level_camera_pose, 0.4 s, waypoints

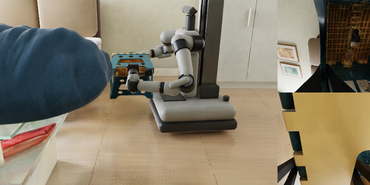R -51 574 1944, 0 29 -96, -1 -96 -29, 75. L -33 459 1744, -1 -24 97, 0 97 24, 5. Camera 878, 0 34 94, 100 0 0
R487643736500529404499404471075 L492615686499476597500597524005

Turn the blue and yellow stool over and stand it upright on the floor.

R487644734500529404499404471036 L492615686498477597500597523000
